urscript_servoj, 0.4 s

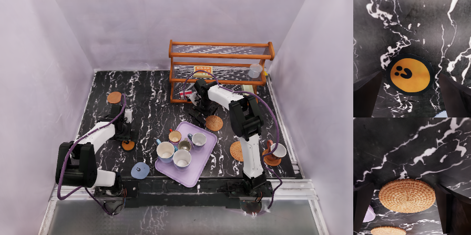R joints 26 125 95 -54 -3 -27, 374 -138 15, 8 9 -99, 79 -62 1, 89. L joints -5 79 40 -31 1 0, 249 282 27, 35 -4 -94, -10 -99 0, 90. Camera -185 0 942, 52 3 -85, 0 -100 -3
servoj([0.4518, 2.1826, 1.6634, -0.9423, -0.0462, -0.4626]) # right
rq_move(3) # right
servoj([-0.0959, 1.3715, 0.6980, -0.5350, 0.0110, 0.0038]) # left
rq_move(1) # left

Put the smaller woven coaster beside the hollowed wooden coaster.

servoj([0.4232, 2.0908, 1.4902, -0.8370, -0.0713, -0.4646]) # right
rq_move(0) # right
servoj([-0.0991, 1.4131, 0.6599, -0.4545, 0.0032, -0.0032]) # left
rq_move(0) # left
